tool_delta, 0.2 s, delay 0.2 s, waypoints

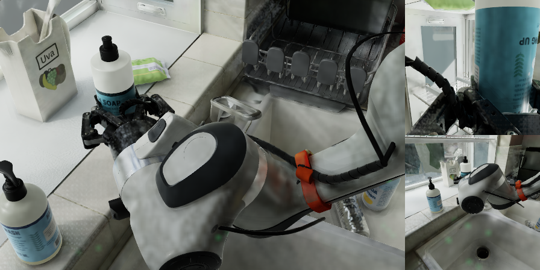R -139 439 558, -36 5 93, -93 1 -37, 55. Camera 569, 0 68 73, 100 0 0

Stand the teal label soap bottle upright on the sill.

R531500501499502500460
